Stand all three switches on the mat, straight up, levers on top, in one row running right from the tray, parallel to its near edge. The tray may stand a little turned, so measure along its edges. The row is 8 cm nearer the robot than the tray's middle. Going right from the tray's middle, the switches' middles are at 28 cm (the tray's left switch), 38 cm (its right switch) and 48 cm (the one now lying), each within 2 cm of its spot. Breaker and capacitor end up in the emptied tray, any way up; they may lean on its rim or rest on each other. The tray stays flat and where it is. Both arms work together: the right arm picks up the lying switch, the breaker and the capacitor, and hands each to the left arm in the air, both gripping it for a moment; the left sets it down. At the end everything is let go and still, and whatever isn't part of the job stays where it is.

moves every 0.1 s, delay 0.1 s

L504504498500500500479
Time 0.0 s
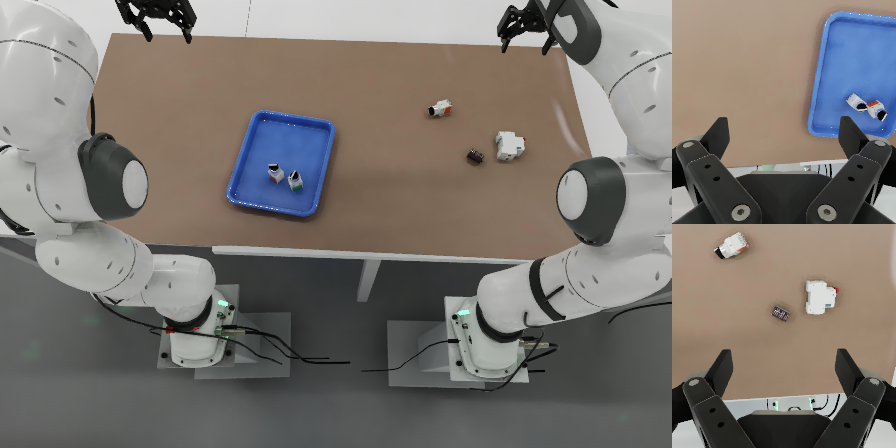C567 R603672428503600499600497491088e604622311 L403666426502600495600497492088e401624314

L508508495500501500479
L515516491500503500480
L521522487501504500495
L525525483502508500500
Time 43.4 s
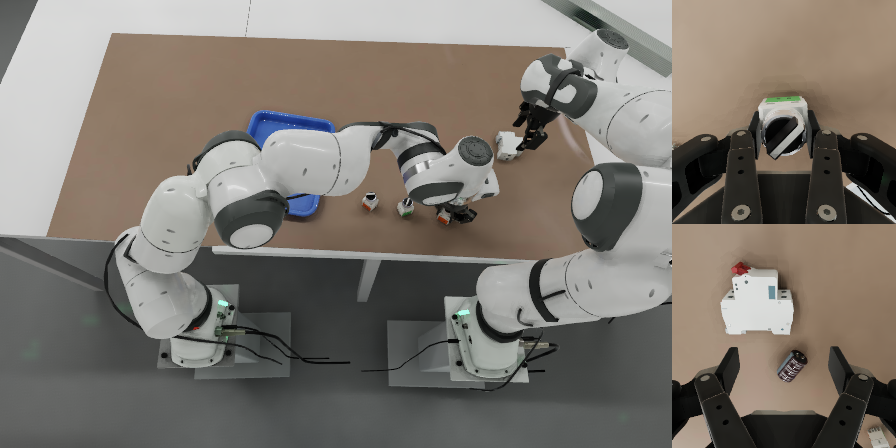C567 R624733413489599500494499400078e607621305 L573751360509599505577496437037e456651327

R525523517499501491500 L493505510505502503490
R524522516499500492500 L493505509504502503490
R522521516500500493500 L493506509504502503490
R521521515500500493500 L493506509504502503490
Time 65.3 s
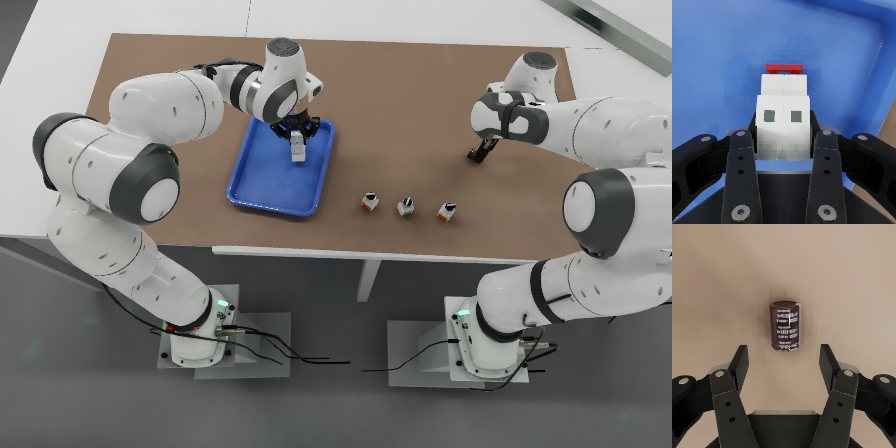C567 R604745408500600500559500581064e604621305 L468744414500600500600500505038e413627321

R500498500 L499502499
L499502499
L499502499
L499502499
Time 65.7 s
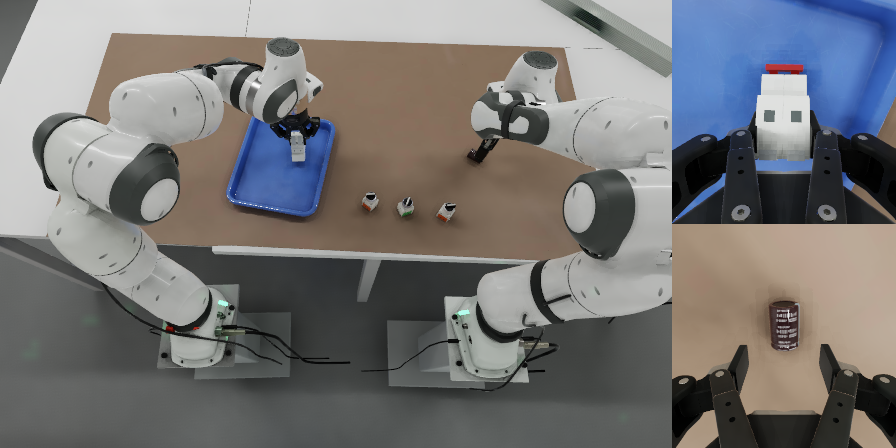C567 R604745408500600500559500581064e604621305 L468744414500600500600500505038e413627321

L499502499
L499502499
R500507499 L499502499500500500525
R500514499500499500500 L499502499500500500525
R500521499 L499502499500500500525
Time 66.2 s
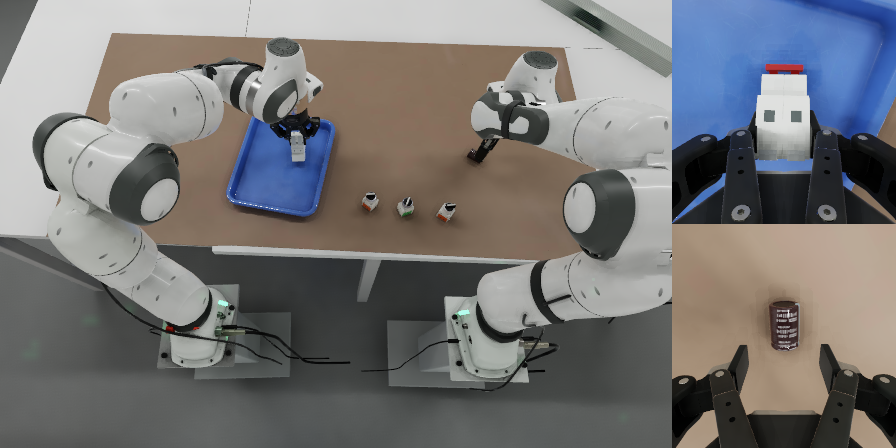C567 R604745408500600500559500581064e604621305 L468744414500600500600500505041e413627321

R500526501 L501500500500500500518
R500527502 L506487504501500499506
R500526504 L508477505
R500523506 L509463505
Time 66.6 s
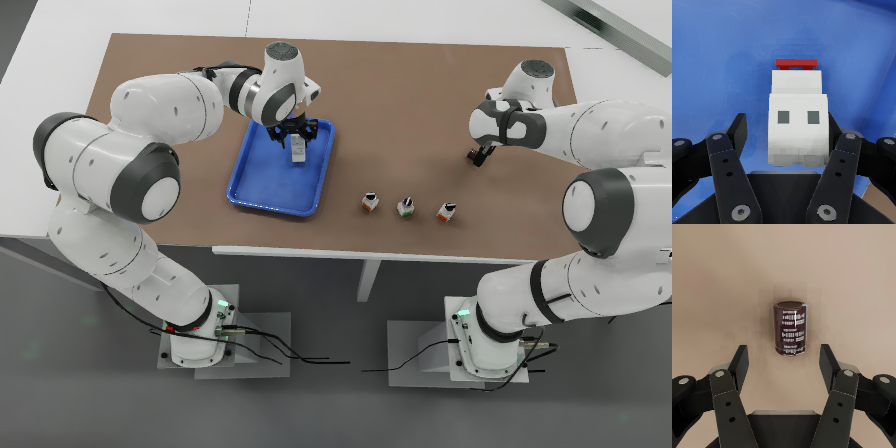C567 R604749407500600501559499581064e604621306 L466746413499600499600501505063e413627322

R500520506 L509451502
R500515506 L507454498
R500513506 L512450494500500496500
R500512506 L518448491500500492500
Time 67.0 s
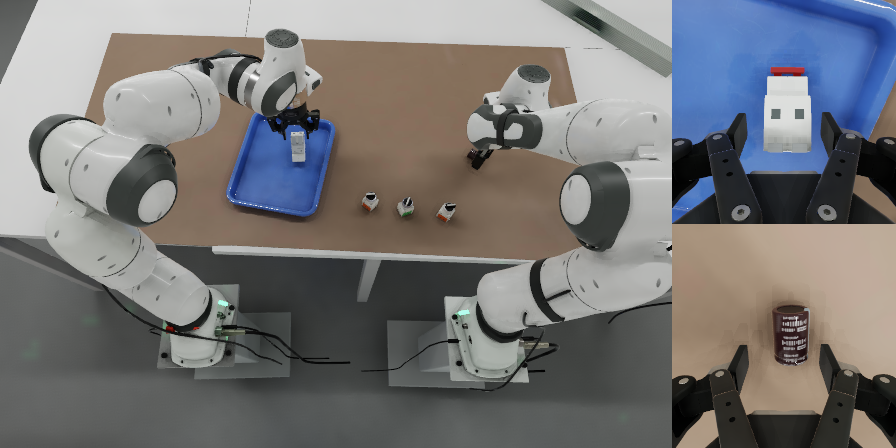C567 R604753407500600501559499581064e604621308 L467739416499600500600501505063e412626321

R500511506 L520452489500500491500
R500511505 L529451486499501485500
R500511505 L535451483499501480500
R500510505 L534457483499502480500
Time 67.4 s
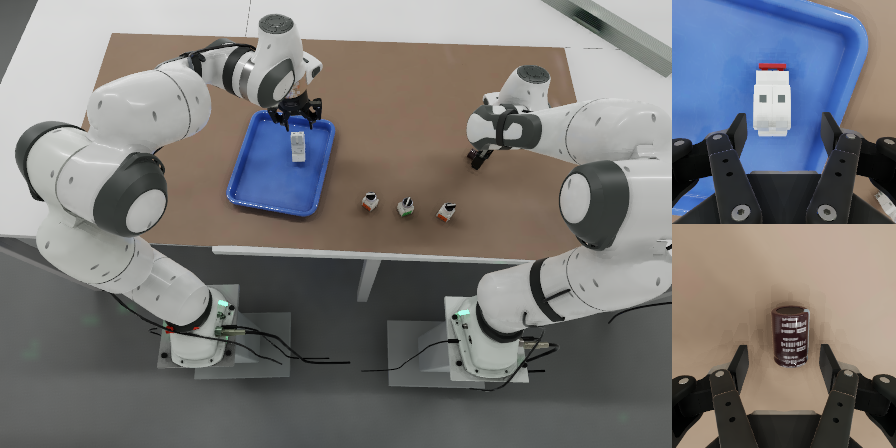C567 R604753407500600501559499581064e604621309 L471729416505600503600495506063e410625316

R500510505 L536457484500503479500
R500510506 L540458484501503477500
R500509505 L537463485501503478500
R500506505499499500460 L540463484502502477500
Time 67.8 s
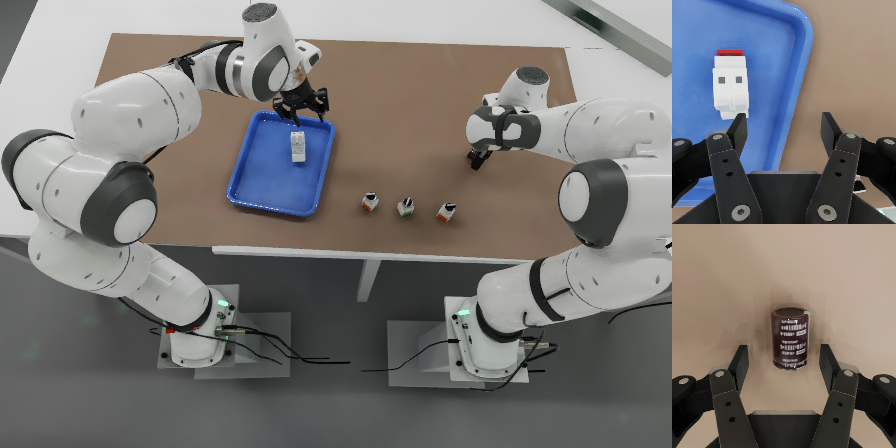C567 R604754407500600501558499581064e604622310 L481718413525597501597475506063e407624311

R500502504499499500460 L542462482502502476500
R500498504500500500460 L536467483502502480500
R500500500500500500460 L500500500500500500500
R500500500500500500467 L500500500500500500500
